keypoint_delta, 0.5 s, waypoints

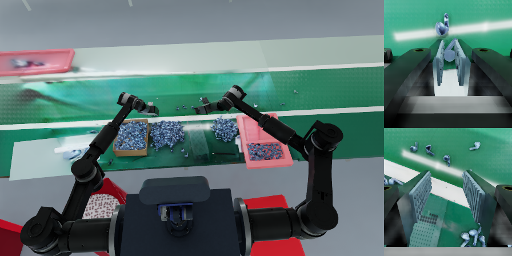R 38 1026 822, -27 77 58, 91 0 42, 37. L -252 1134 869, 2 86 51, 100 1 -6, 12. Camera 1152, -1 83 56, 100 1 0

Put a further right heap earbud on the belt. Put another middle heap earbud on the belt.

R500502499494500498501500503 L503477496494499501503499500
